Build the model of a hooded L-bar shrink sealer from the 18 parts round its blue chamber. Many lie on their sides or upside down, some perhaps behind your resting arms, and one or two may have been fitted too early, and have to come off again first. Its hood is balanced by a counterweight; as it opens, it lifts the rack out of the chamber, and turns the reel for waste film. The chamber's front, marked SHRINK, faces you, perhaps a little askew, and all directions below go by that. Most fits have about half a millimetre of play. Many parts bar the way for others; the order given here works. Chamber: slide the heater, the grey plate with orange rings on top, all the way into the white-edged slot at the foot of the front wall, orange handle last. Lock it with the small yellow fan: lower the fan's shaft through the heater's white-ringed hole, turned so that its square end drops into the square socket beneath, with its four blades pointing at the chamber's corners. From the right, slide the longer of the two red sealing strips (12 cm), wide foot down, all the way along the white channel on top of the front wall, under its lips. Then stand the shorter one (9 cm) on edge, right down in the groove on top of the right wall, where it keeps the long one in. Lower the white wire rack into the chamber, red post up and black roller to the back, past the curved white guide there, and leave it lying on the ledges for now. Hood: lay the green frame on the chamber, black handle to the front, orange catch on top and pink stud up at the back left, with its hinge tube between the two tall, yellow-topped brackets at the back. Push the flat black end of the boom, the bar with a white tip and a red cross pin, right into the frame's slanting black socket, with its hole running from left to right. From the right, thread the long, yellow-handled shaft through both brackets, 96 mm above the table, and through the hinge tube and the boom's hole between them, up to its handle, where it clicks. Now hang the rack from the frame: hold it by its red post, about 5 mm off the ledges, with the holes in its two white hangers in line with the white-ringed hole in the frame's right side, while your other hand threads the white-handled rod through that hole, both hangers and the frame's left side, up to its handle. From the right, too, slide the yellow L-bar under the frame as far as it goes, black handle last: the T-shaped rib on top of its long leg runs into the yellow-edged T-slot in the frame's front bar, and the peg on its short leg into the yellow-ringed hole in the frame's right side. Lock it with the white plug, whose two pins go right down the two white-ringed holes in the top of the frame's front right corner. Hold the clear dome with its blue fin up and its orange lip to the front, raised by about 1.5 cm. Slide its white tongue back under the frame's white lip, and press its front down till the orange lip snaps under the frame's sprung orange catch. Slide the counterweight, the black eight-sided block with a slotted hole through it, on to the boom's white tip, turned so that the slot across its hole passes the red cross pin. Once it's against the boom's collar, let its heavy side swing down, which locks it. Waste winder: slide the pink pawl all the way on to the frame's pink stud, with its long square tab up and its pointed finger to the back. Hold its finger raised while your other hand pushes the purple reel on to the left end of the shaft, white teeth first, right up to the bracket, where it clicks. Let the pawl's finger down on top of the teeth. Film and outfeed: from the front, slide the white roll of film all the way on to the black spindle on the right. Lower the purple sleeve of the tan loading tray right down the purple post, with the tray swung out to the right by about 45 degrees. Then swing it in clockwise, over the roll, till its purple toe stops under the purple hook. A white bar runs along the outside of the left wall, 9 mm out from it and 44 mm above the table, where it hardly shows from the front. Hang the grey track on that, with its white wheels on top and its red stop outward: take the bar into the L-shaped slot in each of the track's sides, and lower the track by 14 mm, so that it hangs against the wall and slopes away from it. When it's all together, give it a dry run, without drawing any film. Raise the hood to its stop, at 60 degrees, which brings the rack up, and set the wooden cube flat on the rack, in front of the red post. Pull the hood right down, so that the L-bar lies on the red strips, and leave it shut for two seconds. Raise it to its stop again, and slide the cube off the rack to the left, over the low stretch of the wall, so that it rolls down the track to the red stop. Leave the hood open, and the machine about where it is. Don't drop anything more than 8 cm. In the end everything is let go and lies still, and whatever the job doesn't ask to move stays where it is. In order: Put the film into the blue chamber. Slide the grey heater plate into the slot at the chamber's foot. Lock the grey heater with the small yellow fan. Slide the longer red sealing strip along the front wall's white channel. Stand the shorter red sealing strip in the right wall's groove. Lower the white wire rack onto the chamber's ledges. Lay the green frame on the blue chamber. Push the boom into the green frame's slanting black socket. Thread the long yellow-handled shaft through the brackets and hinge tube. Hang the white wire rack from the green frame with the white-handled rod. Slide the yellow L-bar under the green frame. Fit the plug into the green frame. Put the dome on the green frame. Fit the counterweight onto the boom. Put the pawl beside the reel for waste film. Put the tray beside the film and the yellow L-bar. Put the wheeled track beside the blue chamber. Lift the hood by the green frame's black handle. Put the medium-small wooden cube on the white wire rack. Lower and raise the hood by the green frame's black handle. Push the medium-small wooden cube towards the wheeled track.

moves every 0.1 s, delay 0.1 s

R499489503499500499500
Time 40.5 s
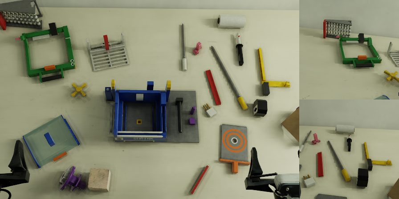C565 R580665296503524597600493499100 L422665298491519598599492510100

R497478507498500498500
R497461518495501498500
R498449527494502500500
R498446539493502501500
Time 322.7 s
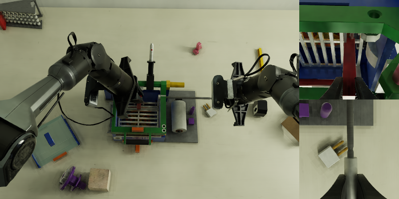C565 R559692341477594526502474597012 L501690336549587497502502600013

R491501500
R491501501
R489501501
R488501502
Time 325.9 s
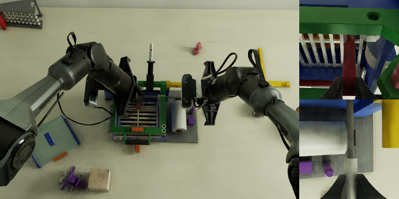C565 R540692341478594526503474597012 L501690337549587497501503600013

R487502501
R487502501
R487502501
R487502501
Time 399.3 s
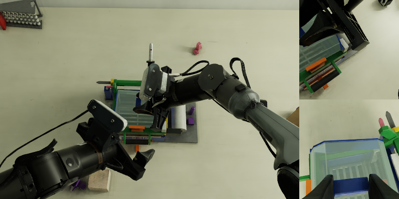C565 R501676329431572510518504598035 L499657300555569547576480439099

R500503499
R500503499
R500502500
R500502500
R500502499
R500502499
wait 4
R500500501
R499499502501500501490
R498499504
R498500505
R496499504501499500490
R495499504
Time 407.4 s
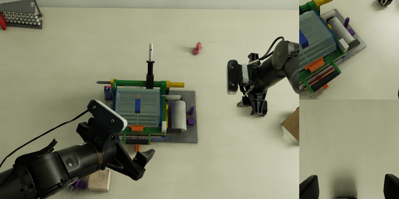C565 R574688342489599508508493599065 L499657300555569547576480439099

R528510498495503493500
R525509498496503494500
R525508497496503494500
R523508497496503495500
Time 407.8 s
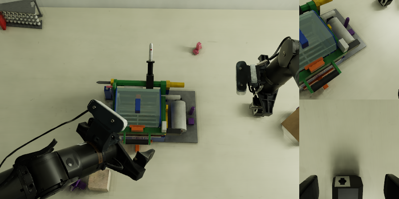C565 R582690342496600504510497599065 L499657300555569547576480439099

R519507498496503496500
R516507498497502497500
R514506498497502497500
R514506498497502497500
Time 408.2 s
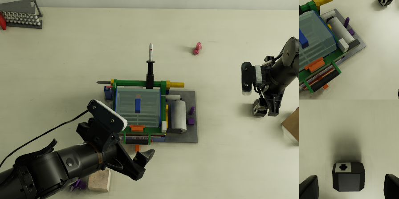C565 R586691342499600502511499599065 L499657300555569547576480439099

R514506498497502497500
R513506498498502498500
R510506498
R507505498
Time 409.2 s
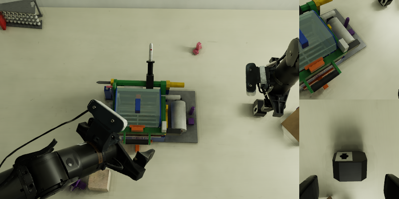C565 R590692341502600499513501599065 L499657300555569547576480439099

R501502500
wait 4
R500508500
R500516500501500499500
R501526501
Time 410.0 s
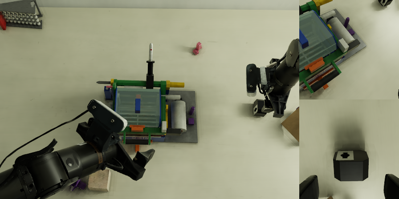C565 R590695340502600499513501599065 L499657300555569547576480439099

R501533502
R500530502
R500525501
R500518501
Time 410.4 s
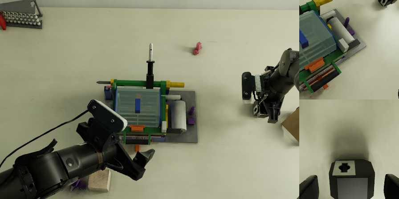C565 R590704340503600499513501599065 L499657300555569547576480439099

R500514501
R500509501501500500488
R500504501501500500488
R500502501501500500493
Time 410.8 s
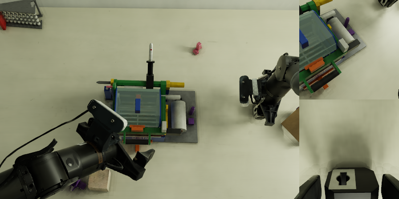C565 R590707341503600499513500599054 L499657300555569547576480439099

R500501500
hold
hold
R499500500500500500490
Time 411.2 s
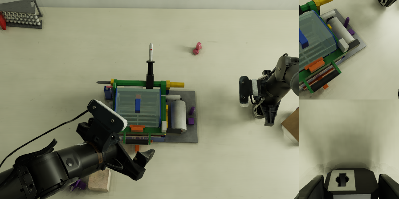C565 R590708341503600500513500599051 L499657300555569547576480439099

R499500500500500500490
R500500500500500500495
hold
hold
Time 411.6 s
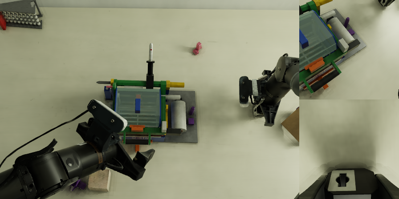C565 R590708341503600500513500599045 L499657300555569547576480439099

hold
R500500500500500500460
R500500500500500500460
R500499500500500500460
hold
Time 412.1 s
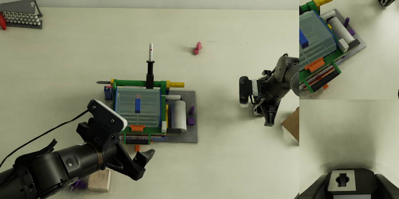C565 R590708341503600499513500599045 L499657300555569547576480439099

hold
R499490500
R499480499
R500468501
R500456501
R500461505
R500472506503500500490
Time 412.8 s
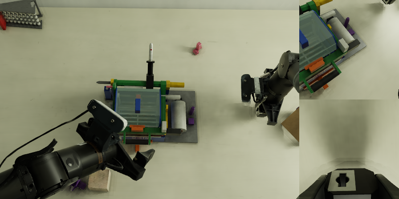C565 R590701340502600498513502599045 L499657300555569547576480439099

R500483505
R500487504
R500487504
R500487505
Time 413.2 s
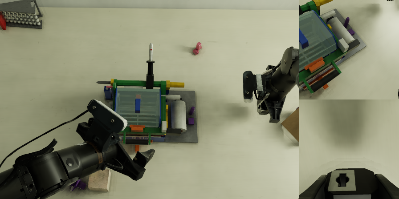C565 R590700340502600498513502599045 L499657300555569547576480439099

R500489504
R500492503
R500496501
hold
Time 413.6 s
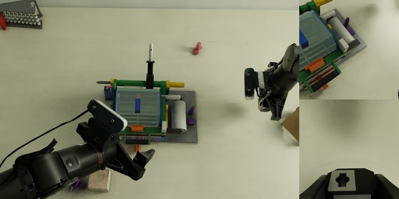C565 R590697341503600500513500599045 L499657300555569547576480439099

hold
hold
R496496507502503499490 L504503505499499496500
R492492513504506498490 L508507509498497492500
R486485522508511497490 L513510516498495486500
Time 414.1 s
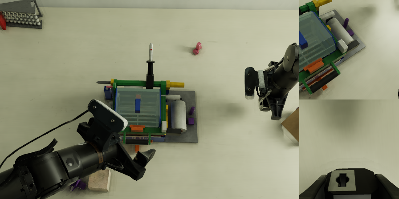C565 R590695343504600502518497598045 L500658301558566547576476440099

R480480528511514496490 L514513521498493482500
R483484523509511497490 L510509518499494485500
R482482524510512497490 L505506521500492484500
R480479526512513498490 L502505525501488484500
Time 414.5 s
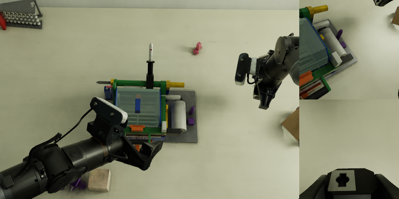C565 R584690350508599510532488594045 L504661307565556550575461446099

R485484520509511498490 L500504521500492487500
R489489514506506499490 L499503514500495491500
R486486517508508500490 L495502518501494490500
R479481522511512500490 L491504525502491486500
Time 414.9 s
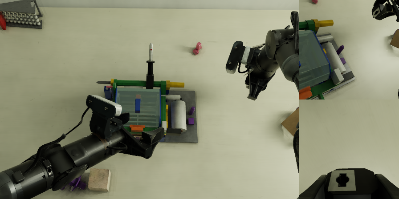C565 R580685355510598517542481589045 L504662313567548557574453453099

R482484519510511500490 L491504521501492488500
R476482521511511501490 L486502523503489487500
R473480523512513502490 L481501527504486486500
R479483520511511502490 L483501523504488489500
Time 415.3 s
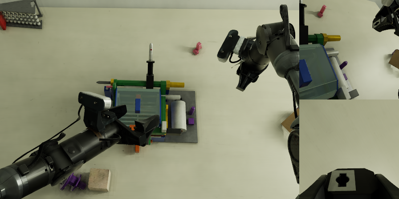C565 R574679360512596525555472579045 L500663321566537566572443460099

R475483520511511503490 L478500524505487490500
R472484521512513504490 L472499526506485489500
R478487519510511504490 L476500521505487492500
R473487519510511505490 L471499520506486492500
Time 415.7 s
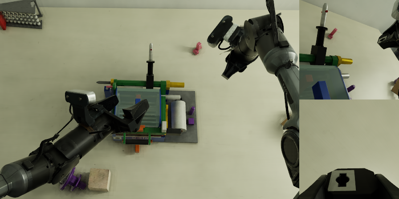C565 R567674364513594532565467568045 L494663328560527575571437467099

R470487520511511506490 L466499521507485492500
R475489518510510505490 L468499518507486494500
R469488518511511506490 L479500511504491496500
R464487519512512508490 L489500505502496499500
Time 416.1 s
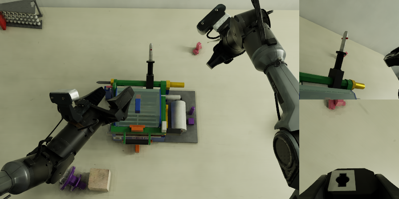C565 R559669369512591539577466555045 L486662333551518584570434472099

R471490517510510506490 L494501502
R467490517511510508490 L496502501
R463489518512511509490 L497502500
R470491516510509507490 L497502500
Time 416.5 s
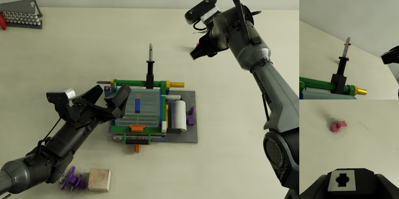C565 R551667371512589544585468542045 L485662334550518585570434472099

R464490516511509509490 L497502500
R460490516511510511490 L498501500
R467492514510508509490
R463492513510509510490
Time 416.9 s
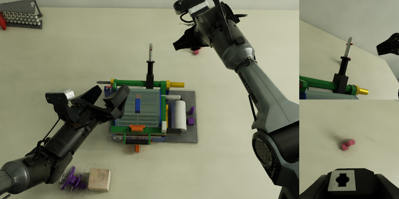C565 R540665374509586550593474527045 L484663333550518585570434472099

R459492513511510512490
R466493512510508510490
R461494510510508511490
R458494510510508512490
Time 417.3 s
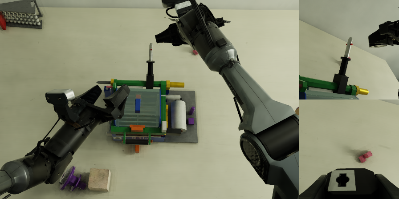C565 R530664375507583555598482513045 L484663333550518585570435472099

R463494510509507511490
R464494507508506510490
R467495506508505510490
R470495506508505509490
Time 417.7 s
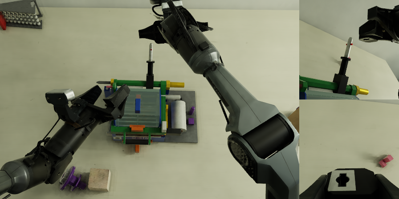C565 R521664376505581558600491504045 L484663333550518585570435472099

R473496506507504508490
R477495506507502506490
R482497504506500504490
R486498502506499503490
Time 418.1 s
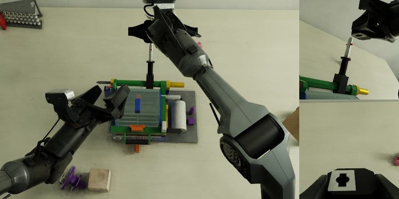C565 R516664376504580560600498497045 L484663334550518585570435472099

R487500501505498502490
R488502499505498502490
R488500498505498502490
R488497498505498502490
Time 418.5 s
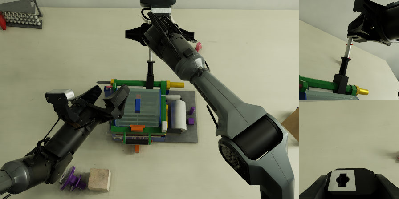C565 R515667374504580561600499495045 L484663334550518585570435473099

R489494500506497502490
R491493501505497501490
R491493502505497501490
R492493502504497501490
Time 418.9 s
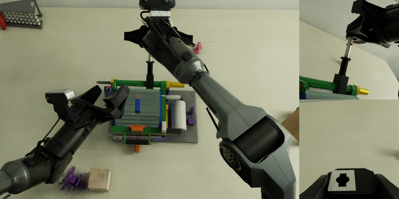C565 R514667374504579562600500495045 L484663334550518585570435473099

R492494502504496501490
R492494502504496501490
R493494502504497500490
R495495502503498500490
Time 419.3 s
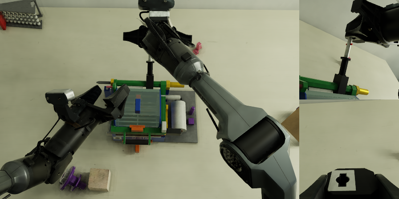C565 R513667374502577563600500497045 L484663334550518585570435473099

R498497501
R500498501
hold
hold
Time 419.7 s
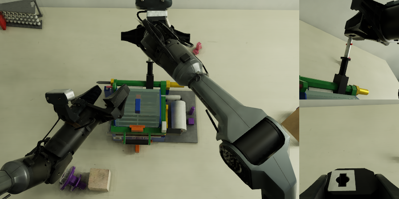C565 R512666374501576564600500498045 L484663334550518585570435473099

hold
R500502500498500500504
R499505500
R498506499497500500500
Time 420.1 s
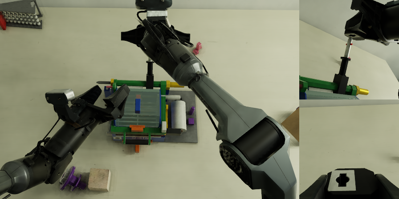C565 R512666374501576564600501498045 L484663334550518585570435473099

R497507497497500500500
R497508496
R499509496
R500510496
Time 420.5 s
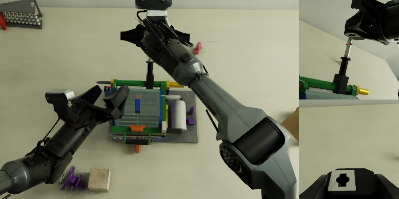C565 R512666374500577564600501498045 L484663334550518585570435473099

R499511495
R499510494
R498509494
R498507494
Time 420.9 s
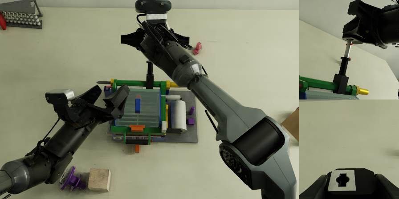C565 R512668373501578563600500498045 L484663334550518585570435473099

R499507494
R499507493
R499507493
R500507493
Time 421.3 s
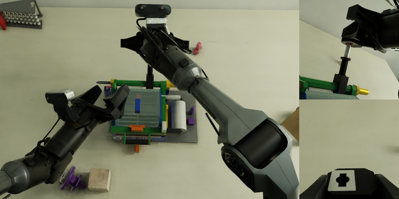C565 R512670371501578563600500498045 L484663334550518585570435473099

R500507493
R499506495
R499507495
R499507494
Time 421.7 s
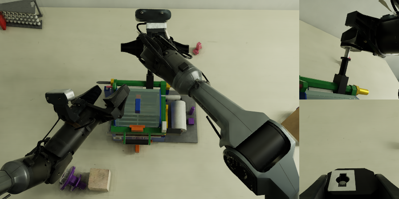C565 R512671369501578563600500498045 L484663334550518585570435473099

R499507494
R499508493
R500508493
R500508493
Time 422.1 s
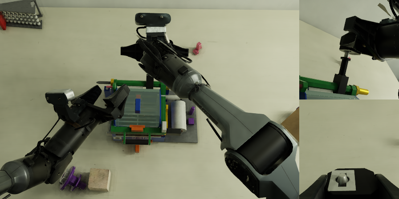C565 R512673367501578563600501498045 L484663334550518585570435473099

R500507494
R500507494
R500507494
R500508494
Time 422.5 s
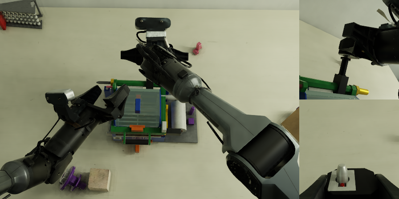C565 R512674365501578563600501498045 L484663334550518585570435473099

R500506495
R500504497
R500504498
R500504498
